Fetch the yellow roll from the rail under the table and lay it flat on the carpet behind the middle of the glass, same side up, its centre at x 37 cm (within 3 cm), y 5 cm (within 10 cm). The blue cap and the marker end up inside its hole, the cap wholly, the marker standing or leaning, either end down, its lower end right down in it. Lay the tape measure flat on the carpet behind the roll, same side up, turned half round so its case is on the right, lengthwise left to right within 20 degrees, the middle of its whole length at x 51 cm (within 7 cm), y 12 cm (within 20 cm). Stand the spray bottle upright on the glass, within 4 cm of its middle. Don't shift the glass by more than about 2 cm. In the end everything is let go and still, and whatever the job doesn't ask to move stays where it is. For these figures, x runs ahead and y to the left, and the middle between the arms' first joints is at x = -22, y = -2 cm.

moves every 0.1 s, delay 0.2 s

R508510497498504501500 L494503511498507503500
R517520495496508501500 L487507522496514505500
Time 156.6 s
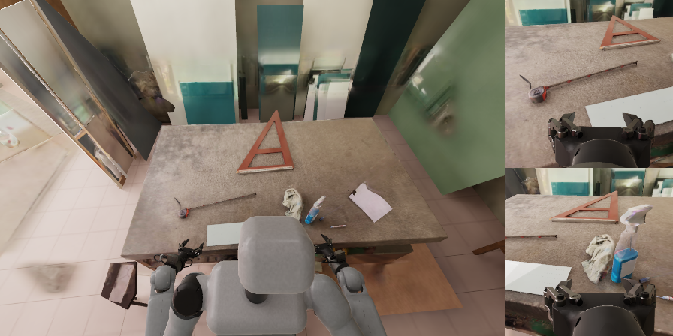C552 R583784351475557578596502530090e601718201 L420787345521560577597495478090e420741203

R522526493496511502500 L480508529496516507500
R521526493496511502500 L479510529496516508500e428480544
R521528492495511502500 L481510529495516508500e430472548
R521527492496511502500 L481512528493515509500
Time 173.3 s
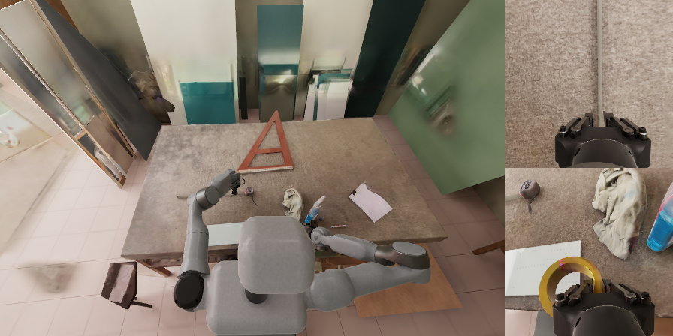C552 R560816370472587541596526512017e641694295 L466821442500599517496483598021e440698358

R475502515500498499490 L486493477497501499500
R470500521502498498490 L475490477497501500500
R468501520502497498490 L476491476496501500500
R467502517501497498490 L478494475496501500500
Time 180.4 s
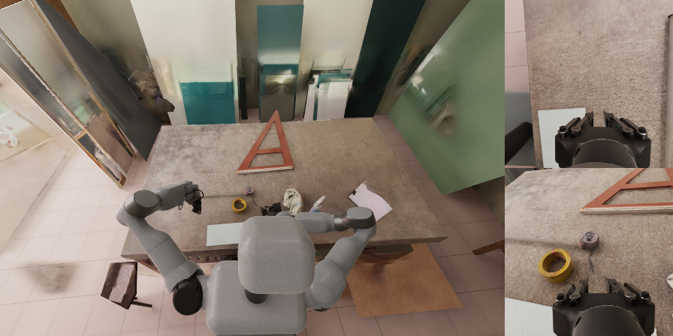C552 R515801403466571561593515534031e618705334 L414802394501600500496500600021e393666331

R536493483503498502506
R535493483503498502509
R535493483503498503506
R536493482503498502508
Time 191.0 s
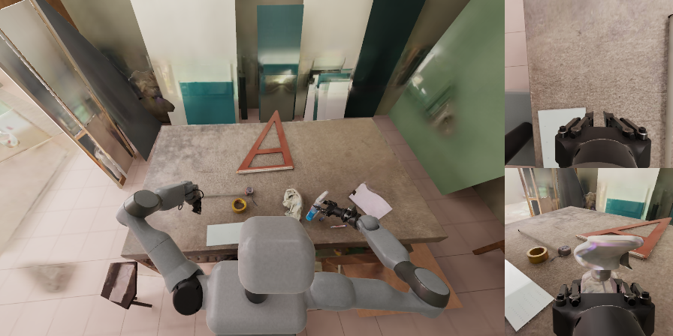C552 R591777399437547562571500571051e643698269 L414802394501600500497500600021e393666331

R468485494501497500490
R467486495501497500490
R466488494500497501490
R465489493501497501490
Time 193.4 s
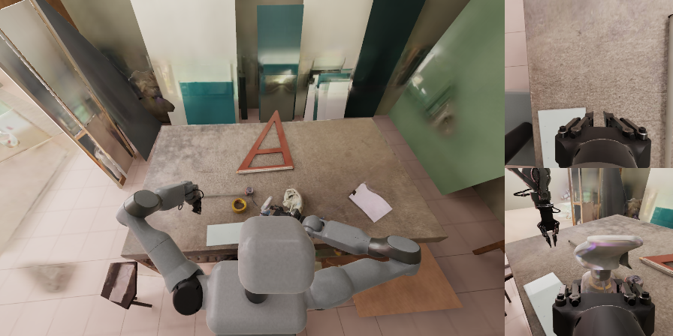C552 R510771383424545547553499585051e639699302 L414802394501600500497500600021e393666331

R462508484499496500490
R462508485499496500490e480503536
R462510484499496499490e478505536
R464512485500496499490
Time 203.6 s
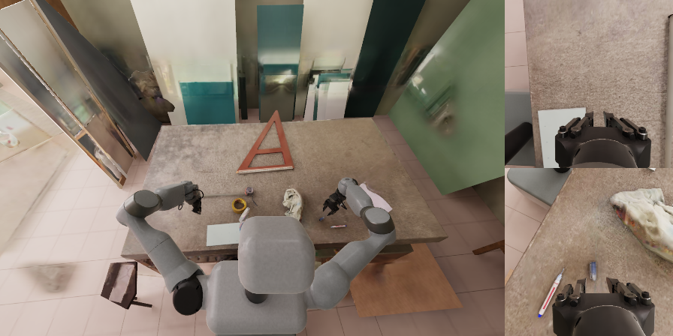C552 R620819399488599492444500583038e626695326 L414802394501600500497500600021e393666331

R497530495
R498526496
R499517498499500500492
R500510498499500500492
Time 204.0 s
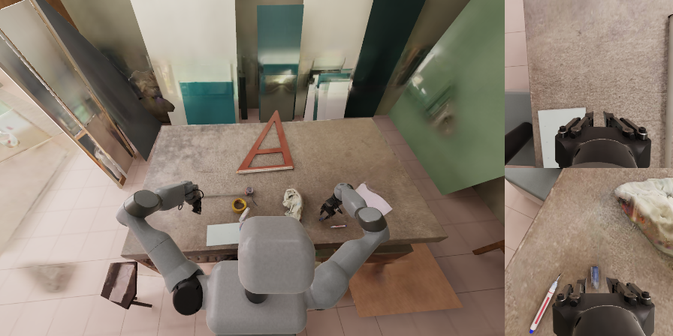C552 R618830398489599492445500583038e623700329 L414802394501600500497500600021e393666331

R500503500500500500477
R499501500500500500481
R499500500500500500488
hold
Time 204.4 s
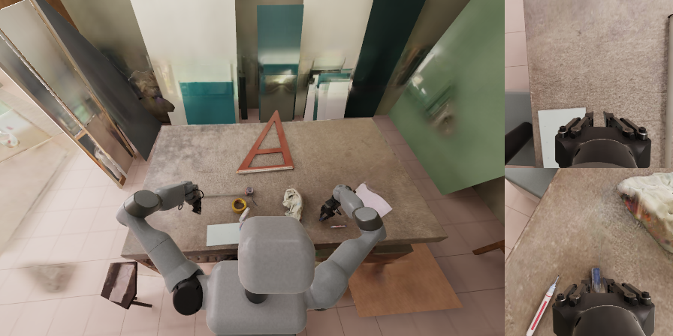C552 R618834397489599491445501583026e622702331 L414802394501600500497500600021e393666331

hold
hold
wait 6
R500492500500500500486
R500484500500500500486
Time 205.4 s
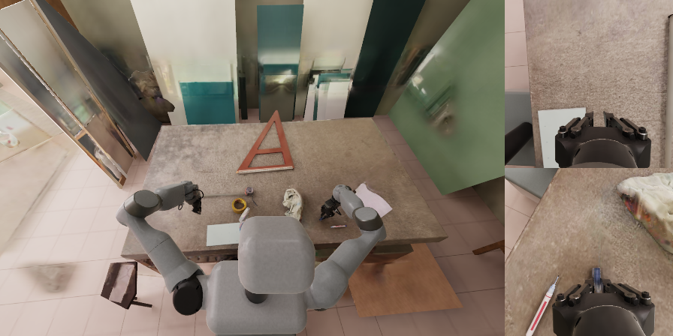C552 R618834397489599491445501583014e622702330 L414802394501600500497500600021e393666331

R501474502501501500487
R502468502501501500487
R501469502501500501487
R501473503e509493489
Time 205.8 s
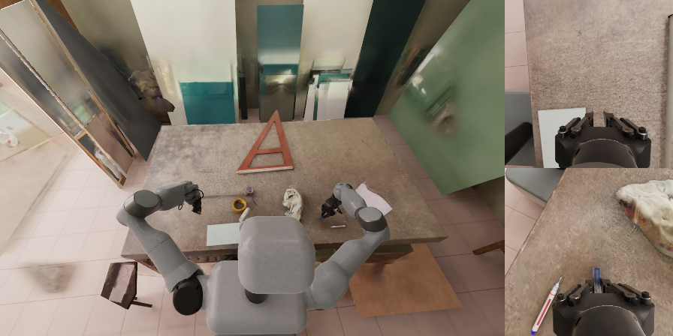C552 R618829397489599491444502583014e623699329 L414802394501600500497500600021e393666331

R501485501e506498493
R500494503
hold
hold
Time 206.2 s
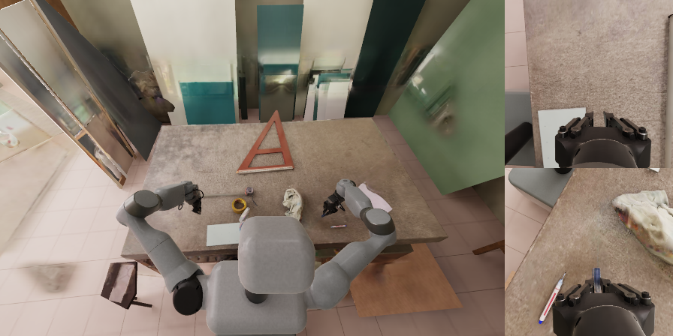C552 R618819397489599491444501583014e627695325 L414802394501600500497500600021e393666331

R490494503500502501490
R480488504500503502490
R471485507500503503490
R468485508500503503490
R465487508500503503490
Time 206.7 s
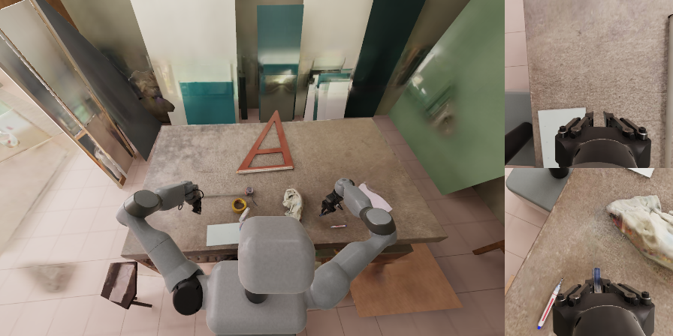C552 R613817397487599491447500585014e626694325 L414802394501600500497500600021e393666331

R464488508500503503490
R464490508500503503490
R464491508500503504490
R463492507500503504490
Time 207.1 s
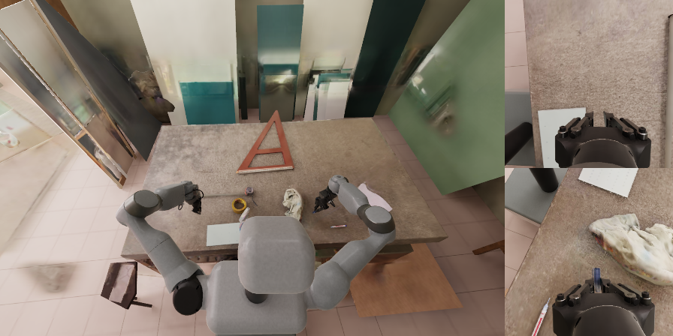C552 R600812400482598492452499588014e625693327 L414802394501600500497500600021e393666331

R464494507500503503490
R463495507500503503490
R462496507500503503490
R462498506500503503490
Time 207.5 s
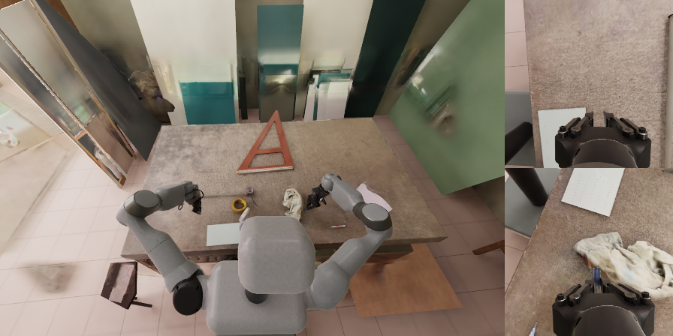C552 R588810403478597492457497590014e623692329 L414802394501600500497500600021e393666331

R462500505499503503490
R463501504499503503490
R463501505500504503490
R463501504500504503490
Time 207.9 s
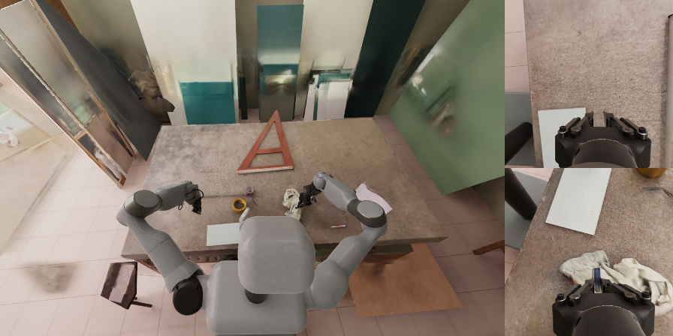C552 R574809406474596493462496593014e620692333 L414802394501600500497500600021e393666331

R462501504500503503490
R462501504500503503490
R462501504500503503490
R462502503499504503490
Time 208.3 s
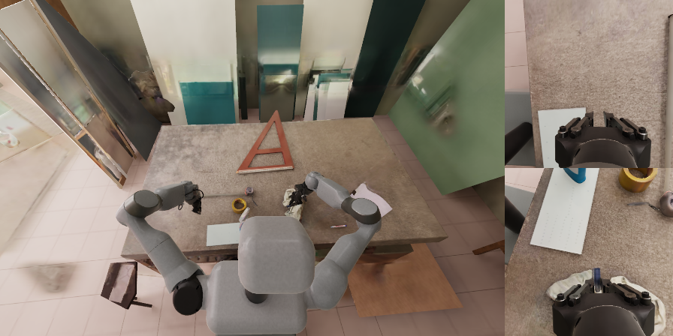C552 R558809409469595496470494595014e616694337 L414802394501600500497500600021e393666331

R462502503499504503490
R462502503500503503490
R462501503500503503490
R462500503500504503490
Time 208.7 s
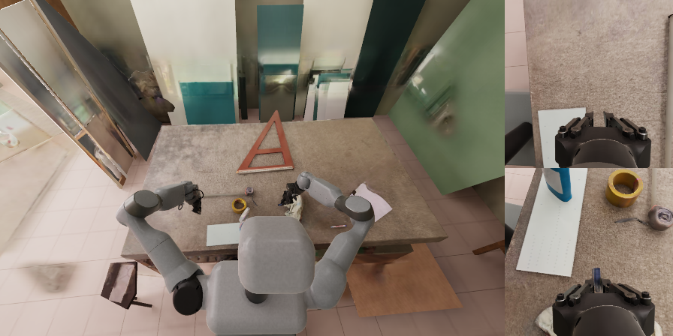C552 R545809410466594497475494597014e612695341 L414802394501600500497500600021e393666331

R462500504500504503490
R462500503500503503490
R462501503500504503490
R462501503500504503490
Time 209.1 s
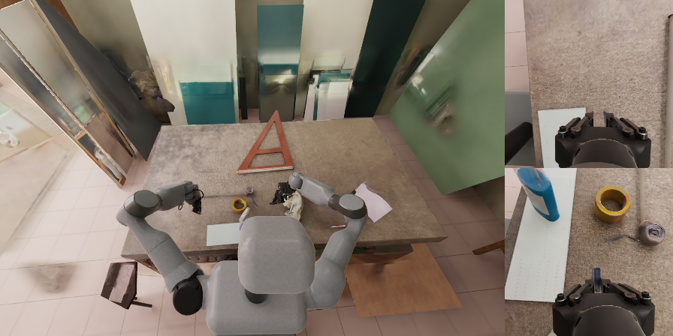C552 R529809413462592500482492598014e606697345 L414802394501600500497500600021e393666331

R462501502500504503490
R462501502500504503490
R462501502500504503490
R462502503500504503490
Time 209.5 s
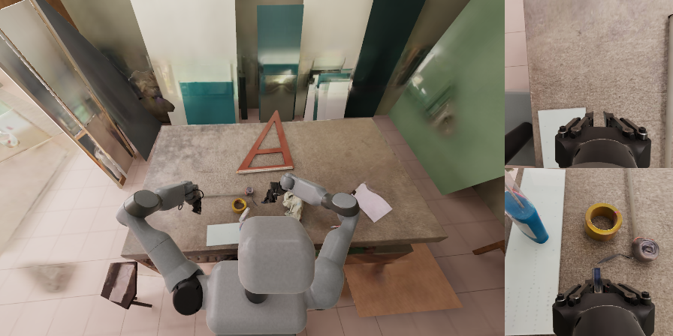C552 R516809415459591503489491599014e601700348 L414802394501600500497500600021e393666331

R462502503500504503490
R462503502499504502490
R462503502499504502490
R462504502500504502490
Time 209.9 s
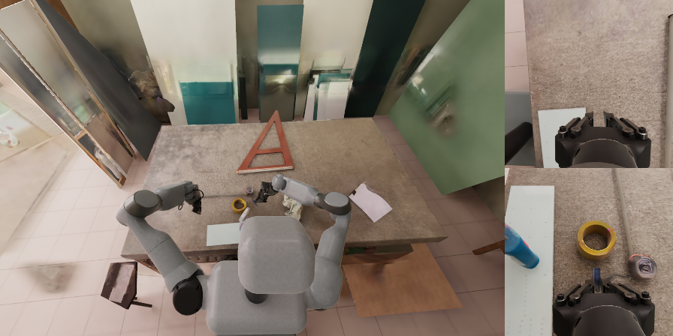C552 R500809417455589507497491600014e594703351 L414802394501600500497500600021e393666331

R462506502501504502490
R462508501500504503490e475506508
R463510500500504503490e473506507
R469517502501504501490
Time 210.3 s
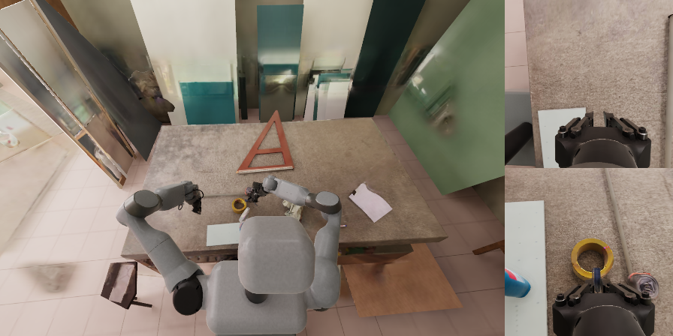C552 R486811418453588510504491599014e585707355 L414802394501600500497500600021e393666331

R471521501500504501490
R482516498
R490517499
R494519503
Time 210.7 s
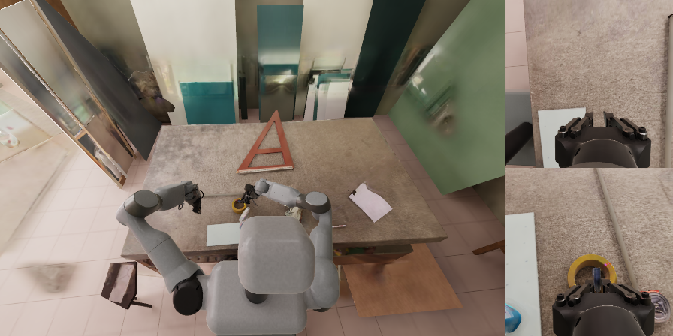C552 R474817419452587513509490599014e577712357 L414802394501600500497500600021e393666331

R495522501
R496516499
R497513500
R497511502
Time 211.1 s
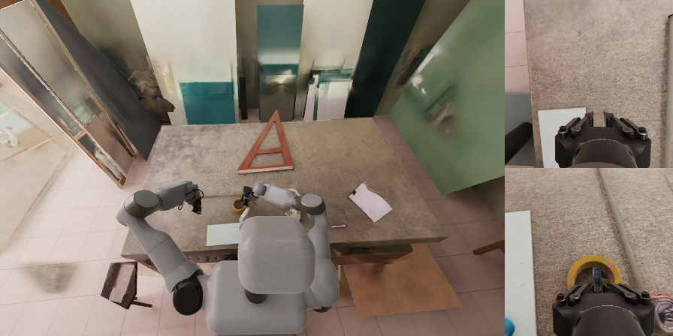C552 R472823420452587513510490599014e572716357 L414802394501600500497500600021e393666331

R497511501
R497509500
R498509499
R498508499
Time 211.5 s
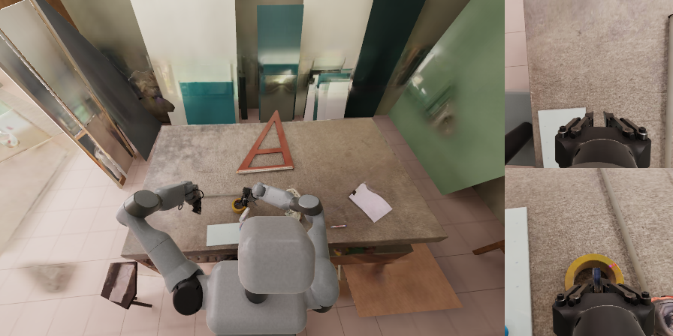C552 R471827421452587514510490599014e570718357 L414802394501600500497500600021e393666331

R499509500
R498508500
R499505500
R499502499
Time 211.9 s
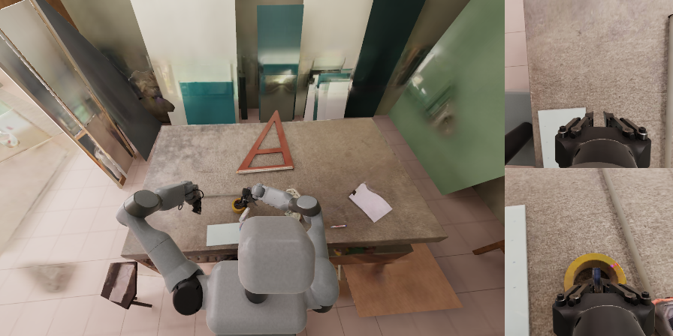C552 R470830421452587514510490599014e568720356 L414802394501600500497500600021e393666331

hold
hold
R500501500500501500514
R500501500500501500511
R500501499500500500509
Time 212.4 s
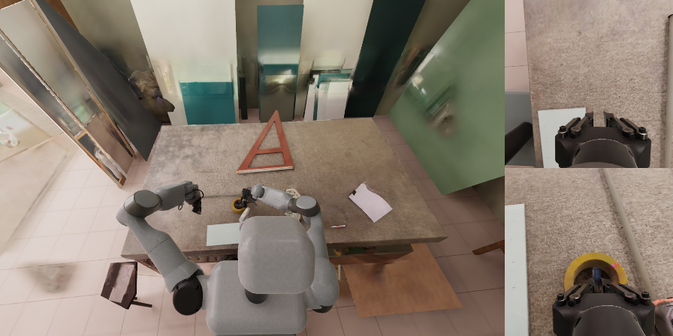C552 R470830421452587514510490599014e568720356 L414802394501600500497500600021e393666331

hold
hold
hold
hold
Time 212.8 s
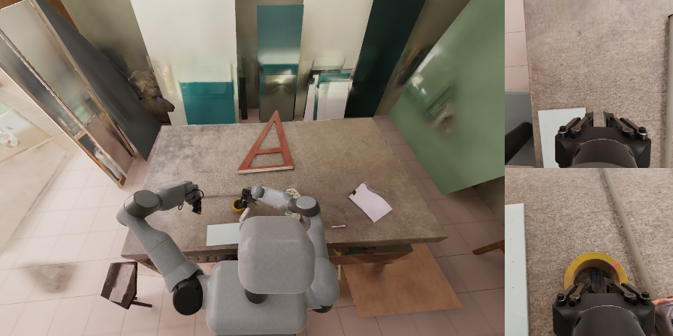C552 R470831421452587514510490599024e568720356 L414802394501600500497500600021e393666331

R504485499
R508470498
R515459501501499500500
R521458502500499499500
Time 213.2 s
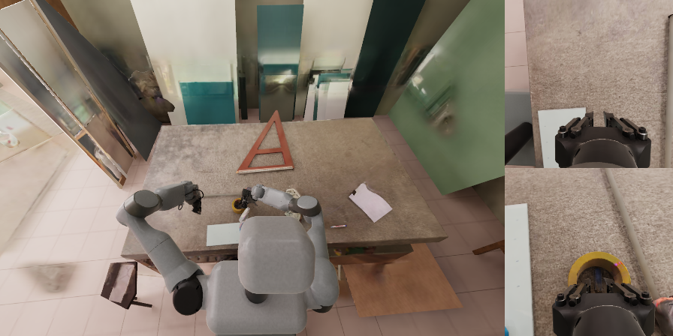C552 R471828419453587513510491599024e570718356 L414802394501600500497500600021e393666331

R529470500500498498500
R533479500500498498500
R538489498499498497500e521476497
R538492499500499496500e519476497
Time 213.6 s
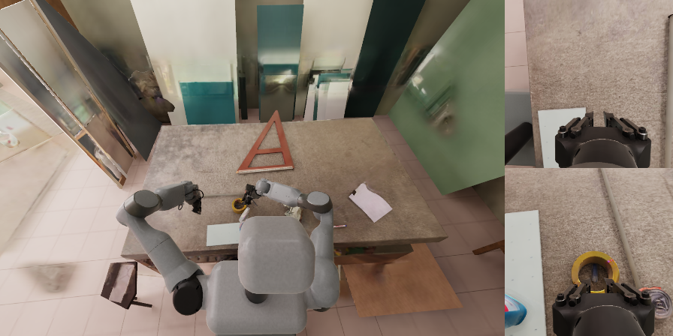C552 R479815418453588511507491599024e580709356 L414802394501600500497500600021e393666331

R539493500500499496500
R538494497499498496500
R539496498500499496500
R537495498500499496500
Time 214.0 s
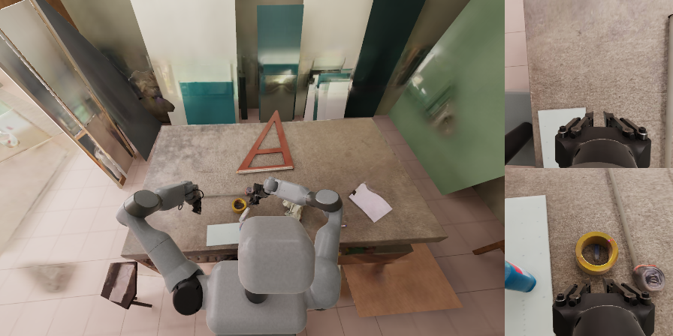C552 R493813415457590508504493600024e587702354 L414802394501600500497500600021e393666331

R538497497499499496500e516482493
R538497498500499497500
R539497497500499496500
R539497496500499496500
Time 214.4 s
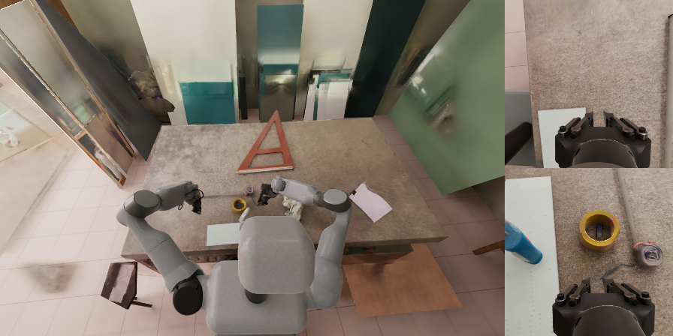C552 R506812414461592507502494600024e594697352 L414802394501600500497500600021e393666331

R537496497500499496500
R538497496499499496500
R538497496499499496500
R538498497500500496500
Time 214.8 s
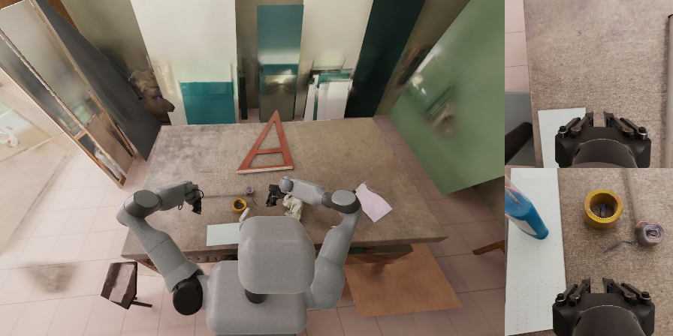C552 R520811411466594505500494600024e600693348 L414802394501600500497500600021e393666331

R537498496500500496500
R537498495500499495500e512487491
R537497495500499495500e511487491
R537497495500499496500
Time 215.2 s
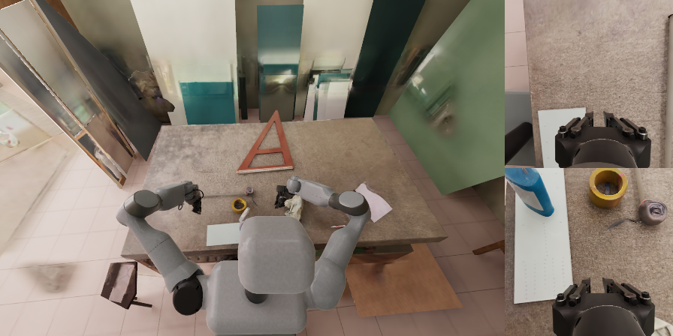C552 R537811408472596503498496600024e607689344 L414802394501600500497500600021e393666331

R538498495500500496500
R538498495499500495500
R537498495499500496500
R536497496500500496500
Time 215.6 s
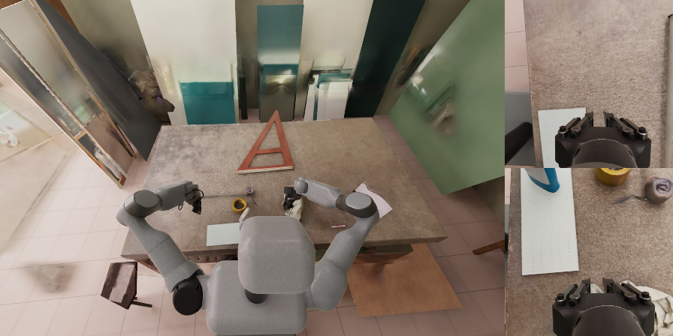C552 R551811405478598502496497600024e611685340 L414802394501600500497500600021e393666331

R538498494500500495505
R536498494500499496505
R536498495500500496505
R538498494500500496500
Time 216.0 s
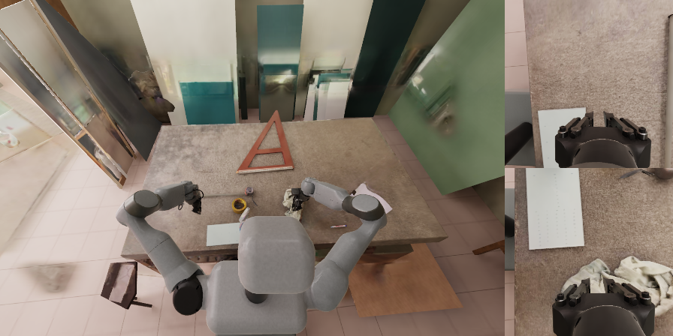C552 R564811403484599501495498600025e615683336 L414802394501600500497500600021e393666331

R537498494500500496500
R537498494500500496500
R536498494500500496500
R536497494500500496500
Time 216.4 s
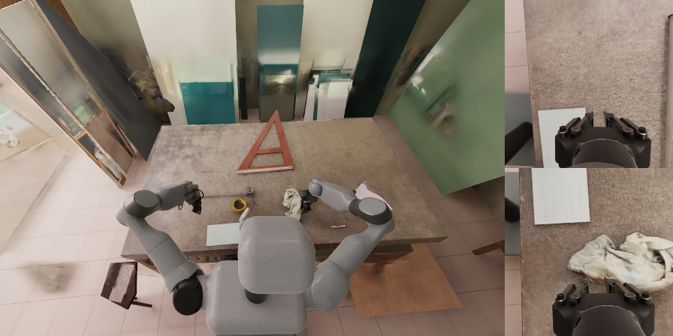C552 R580811399490600501493499600030e620681331 L414802394501600500497500600021e393666331

R536497494500500496500
R536498494500500496500
R537498493500500496500
R538497493500500495500
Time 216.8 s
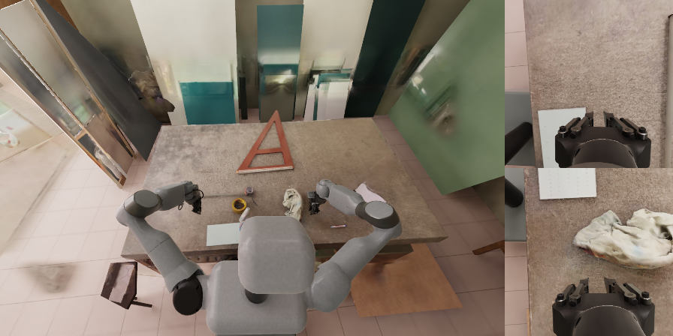C552 R594811396496600500492500600030e624680326 L414802394501600500497500600021e393666331

R538497494500500495500
R536497494500500496500
R537497494500501496505
R538497494501501496505
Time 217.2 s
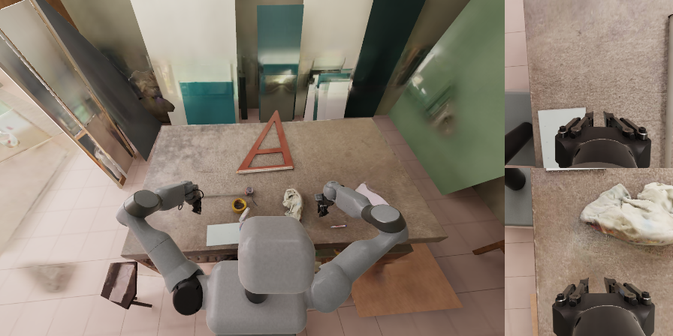C552 R608810393502600499491501600030e627679321 L414802394501600500497500600021e393666331

R538498493501500496500
R537499492500500496500
R537500492500500496500
R536501493501500496500
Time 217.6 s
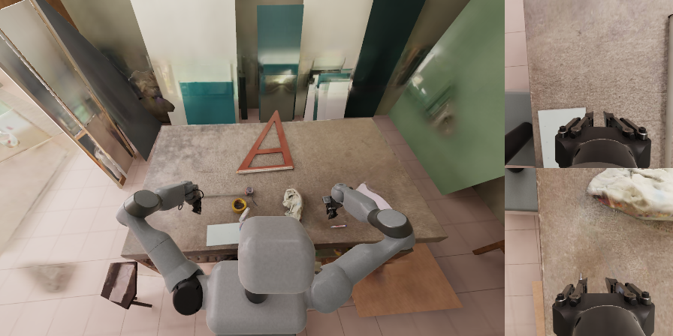C552 R622810390508600500490501600034e630679316 L414802394501600500497500600021e393666331

R523501496
R519503497500501498500
R520504497500500497500
R521506495
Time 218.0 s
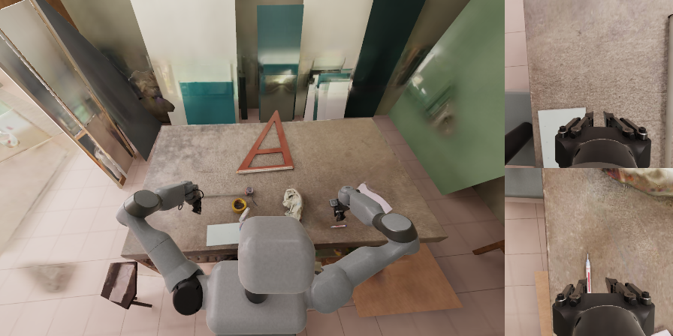C552 R633811386512599500490502599034e632680313 L414802394501600500497500600021e393666331

R514506495e504506495
R512506497501501498500
R509507497
R507507497
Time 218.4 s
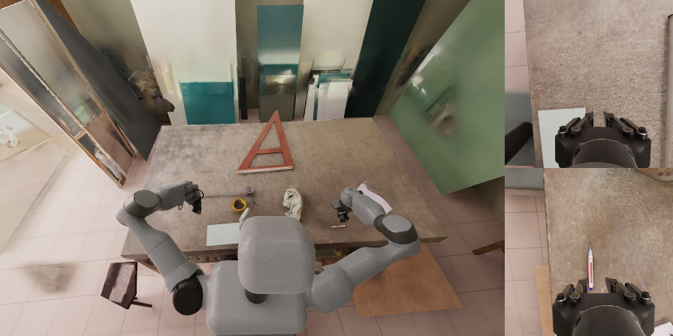C552 R640813385515599500490501599034e633681312 L414802394501600500497500600021e393666331

R507506497
R507505498
R507505498500500499500
R507505498
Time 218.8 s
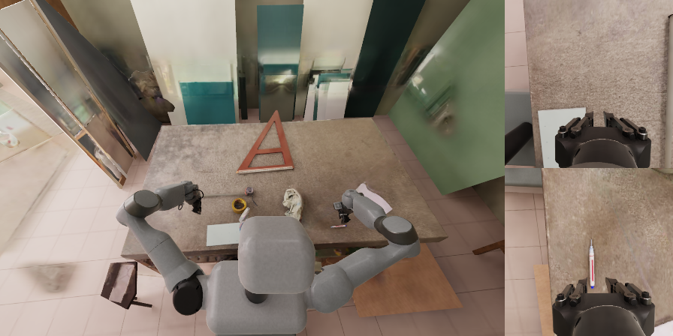C552 R642815385516599501490501600034e634683311 L414802394501600500497500600021e393666331

R507504498
R505502498
R503501499
R502500500
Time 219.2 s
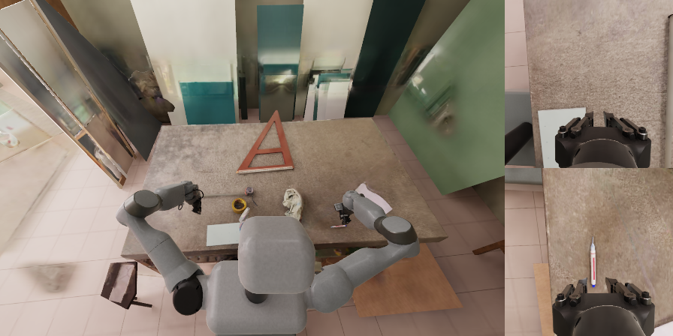C552 R644817384516599501490501599034e634683312 L414802394501600500497500600021e393666331

hold
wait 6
R497510499
R493520497500501499500
R494529496
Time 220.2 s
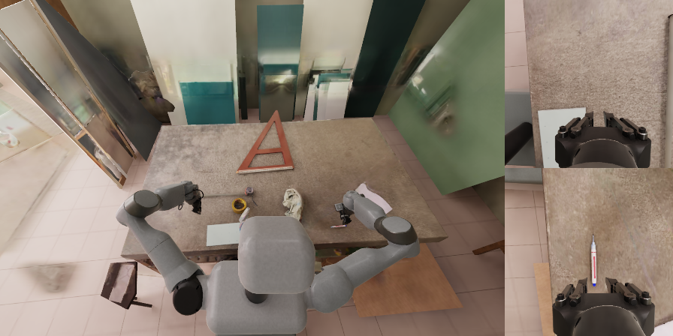C552 R644817384516599501490501600034e634683311 L414802394501600500497500600021e393666331

R497532498
R502529498
R503525498
R501516499499501500494
